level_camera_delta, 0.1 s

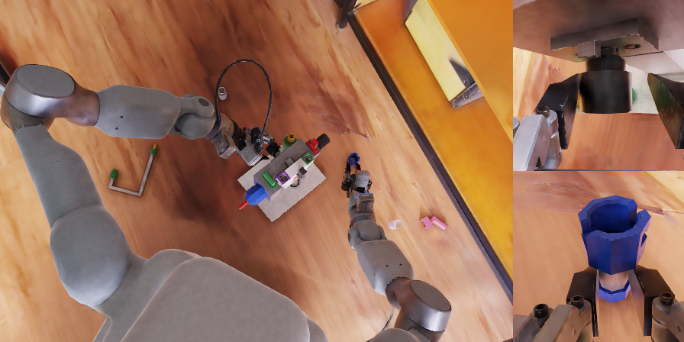R 315 1402 335, 1 50 87, 100 -1 -1, 21. L 45 1208 318, 65 75 -8, -66 52 -54, 48. Camera 1427, 0 98 21, 100 0 0

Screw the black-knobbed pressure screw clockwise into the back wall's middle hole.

R500500500500500500479 L500499508490499515499
